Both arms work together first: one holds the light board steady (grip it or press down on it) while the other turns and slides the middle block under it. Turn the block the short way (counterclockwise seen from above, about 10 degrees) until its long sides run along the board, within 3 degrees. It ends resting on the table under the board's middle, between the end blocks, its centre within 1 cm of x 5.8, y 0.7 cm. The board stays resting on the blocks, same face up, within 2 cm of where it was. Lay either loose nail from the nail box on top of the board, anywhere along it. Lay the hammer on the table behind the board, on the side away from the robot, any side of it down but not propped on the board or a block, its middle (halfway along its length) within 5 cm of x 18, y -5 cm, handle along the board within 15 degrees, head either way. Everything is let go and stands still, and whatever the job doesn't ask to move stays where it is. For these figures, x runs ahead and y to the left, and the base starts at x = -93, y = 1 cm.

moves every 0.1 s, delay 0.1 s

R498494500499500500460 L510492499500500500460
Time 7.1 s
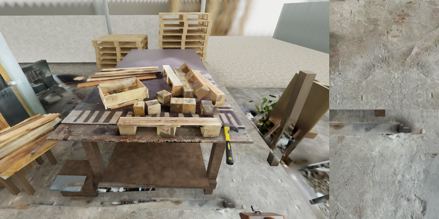C533 R608725347499585553600501500084e614654224 L389737322502587549600500496084e383650204 E500533

R498488499499501500460 L518484498500501500460
R496478500498502500473 L531473497501501500460
R494472500497502500488 L540465497501501500460e508498492
R492467500497503500495 L545463497501502500469e503498496
R491463500497503500500 L543462496501503501486
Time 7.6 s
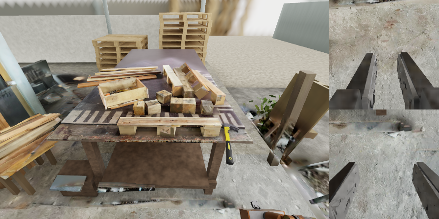C533 R605715346500587549600501498037e611654226 L404723322503586551600499495006e388650202 E500533

R491462500497503500500 L543462496501502500500
R491463500497503500500 L545462497e509501504
R491462500497502500500 L545462497501501500500e503502510
R491462500497503501500 L543462497502502501500
R491462501497503501500 L545461498502502501500
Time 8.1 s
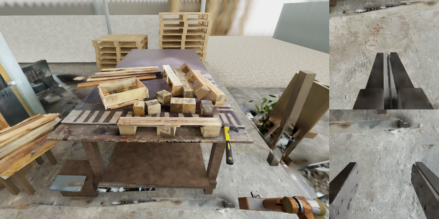C533 R599695346502590544600501493036e605655234 L428702320505585552600500492000e394650204 E500533

R490462501497503500500 L545461498502501500500e514504519
R490462500497503500500 L545460498502501500500e508506526
R490462500496502500500 L543461499501502501500
R491462501497503500500 L545461499501502500500
R491461501497503500500 L546460498502502500500e524502530
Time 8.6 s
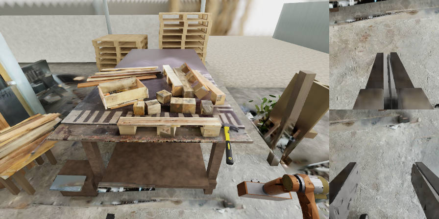C533 R593674345503593537599501488036e599654249 L453681318506584554599500489000e406652213 E500533

R490461501497503500500 L546460498e521502537
R490462502497503500500 L544460500502502500500
R491462501497503500500 L545459500502502499500
R491461501497503501500 L545459498502501500500e522495556
R490461501497503501500 L546458499503502500500e520492568
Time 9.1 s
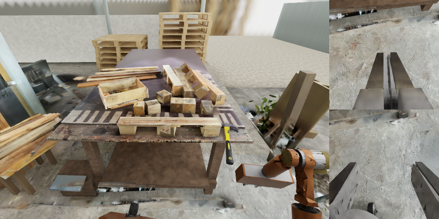C533 R587653345504595531599501483036e593648269 L478658317509582556599499486000e423650232 E500533

R491461501497503500500 L544459501503502500500
R492465501497503500500e498481538 L543460501
R493470501498502500500e499481533 L543460500502502501500e527469576
R496477501499502500500 L533468501502502501500e520471562
R497484501499502500500 L522477503
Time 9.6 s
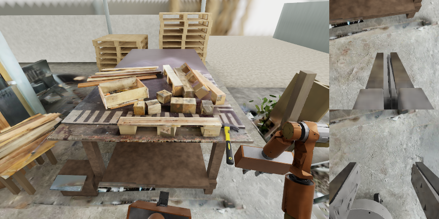C533 R582634345505596527598501479036e589639287 L502637316512580558598499482000e435641265 E500533

R499492501 L510489502
R501498501 L502497501e500496508
hold
R502501500
hold
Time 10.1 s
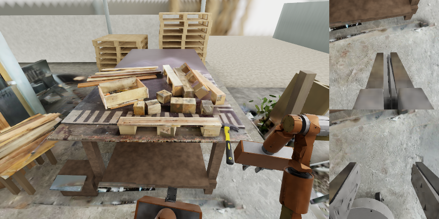C533 R581631345505596526598501478036e588636291 L506634316511581558598499482000e439635275 E500533

B505501498
B509503498
B514505498
B517506498
B518506498
B518506498
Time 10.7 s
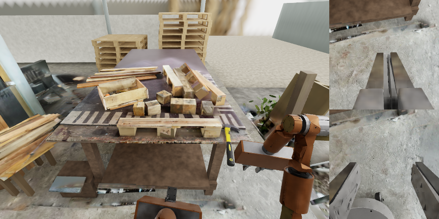C533 R581631345505596526598501478036e588636291 L506634316511580558598499482000e439635274 E500533

B518507498
B518507498
B518507497
B518507497
B518506498
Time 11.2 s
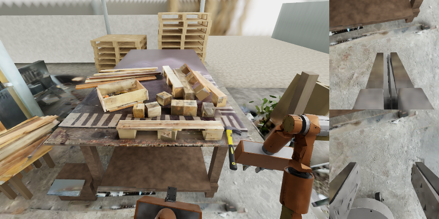C533 R581631345505596526598501478036e588636291 L506634316511580558598499482000e439635274 E500533

B518506498
B518506498
B518507498
B518507497
B518507497
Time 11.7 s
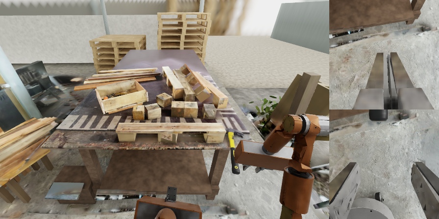C533 R581631345505596526598501478036e588636291 L506634316511580558598499482000e439635274 E500533

B518506498
B518506498
B518506498
B518507498
B518507498
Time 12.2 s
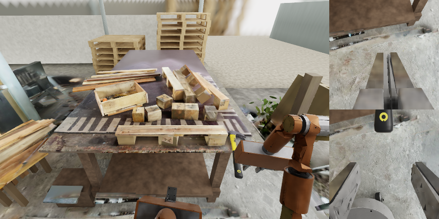C533 R581631345505596526598501478036e588636291 L506634316511580558598499482000e439635274 E500533

B518507498
B518507497
B518506497
B518506498
B518506498
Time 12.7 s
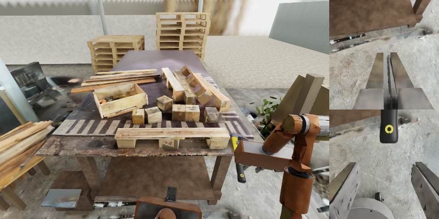C533 R581631345505596526598501478036e588636291 L506634316511580558598499482000e439635274 E500533

B518507498
B518507498
B518507497
B518507497
B518506498
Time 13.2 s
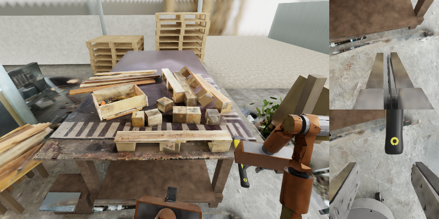C533 R581631345505596526598501478036e588636291 L506634316511580558598499482000e439635274 E500533

B518506498
B518506498
B518507498
B518507498
B518507497
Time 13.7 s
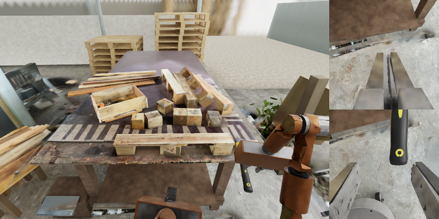C533 R581631345505596526598501478036e588636291 L506634316511580558598499482000e439635274 E500533

B518507497
B518506497
B518506498
B518506498
B518507498
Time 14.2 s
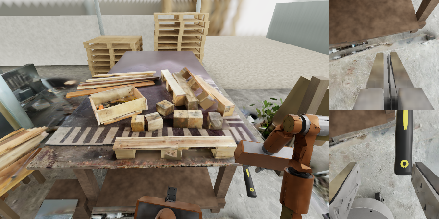C533 R581631345505596526598501478036e588636291 L506634316511580558598499482000e439635274 E500533

B518507498
B518507498
B519507498
B519507498
B518506497
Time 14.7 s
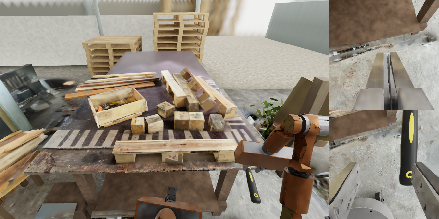C533 R581631345505596526598501478036e588636291 L506634316511580558598499482000e439635274 E500533

B518506497
B518506498
B518507498
B518507498
B518507498
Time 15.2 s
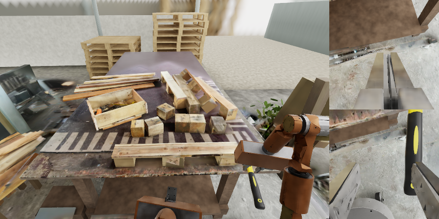C533 R581631345505596526598501478036e588636291 L506634316511580558598499482000e439635274 E500533

B518507498
B518507498
B518506498
B518506497
B518506497
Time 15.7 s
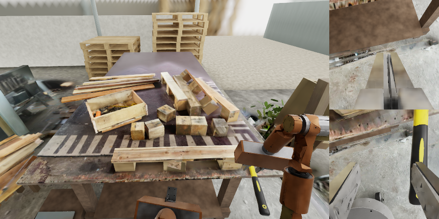C533 R581631345505596526598501478036e588636291 L506634316511580558598499482000e439635274 E500533

B518507497
B518507498
B518507498
B518507498
B518506498
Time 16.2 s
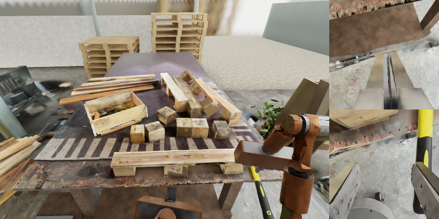C533 R581631345505596526598501478036e588636291 L506634316511580558598499482000e439635274 E500533

B518506498
B518506498
B518507497
B518507497
B518507497
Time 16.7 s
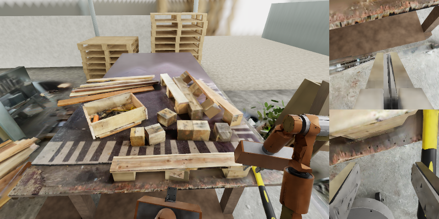C533 R581631345505596526598501478036e588636291 L506634316511580558598499482000e439635274 E500533

B518507498
B518507498
B518507498
B518506498
B518506498
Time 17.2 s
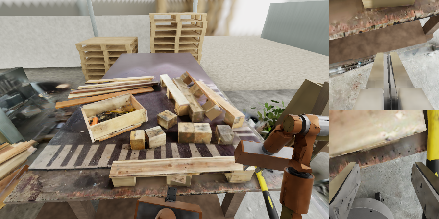C533 R581631345505596526598501478036e588636291 L506634316511580558598499482000e439635274 E500533

B518506498
B518507498
B518507497
B518507497
B518507498
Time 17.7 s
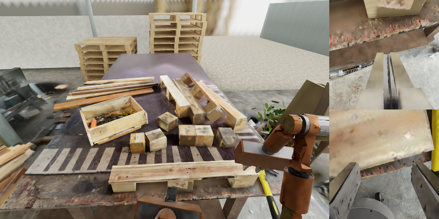C533 R581631345505596526598501478036e588636291 L506634316511580558598499482000e439635274 E500533

B518506498
B518506498
B518506498
B518507498
B518507497
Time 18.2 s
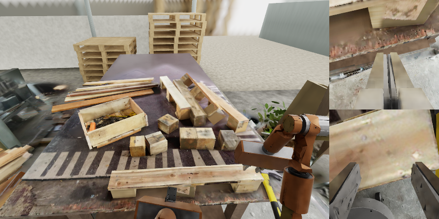C533 R581631345505596526598501478036e588636291 L506634316511580558598499482000e439635274 E500533

B518507497
B518507498
B513505498
B509503499
hold
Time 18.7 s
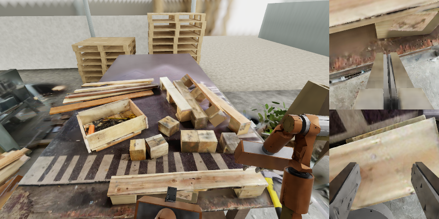C533 R581631345505596526598501478036e588636291 L506634316511580558598499482000e438635274 E500533

hold
hold
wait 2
R499506500 L497510506505499499500
R497511499 L495519511510497499500
R497513498 L490531518515495499500e462511510
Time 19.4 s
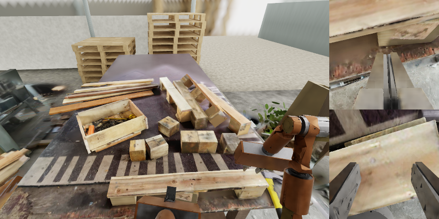C533 R582632345506596526597500478036e588637290 L505636318511576564599499484000e435637275 E500533

R497514499 L488539522519494498500e455511511
R497513499 L487533519516495500500
R497511498 L491524513511496500500
R499507499 L496512507506498499500
R500502500 L498504502
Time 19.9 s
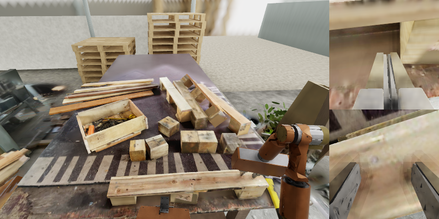C533 R580639345506596526597500477036e587640284 L500651327506557582600500493000e419642277 E500533

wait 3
R500502500
hold
R499502499
R500503500
R500503500
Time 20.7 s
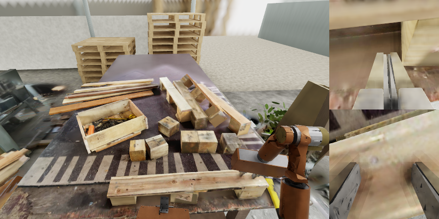C533 R580639345506596526597500477036e587641283 L500651327506557582600500493000e418642277 E500533

R500501500
R500500500
R500500499
R500500500
L502503510
L503505520
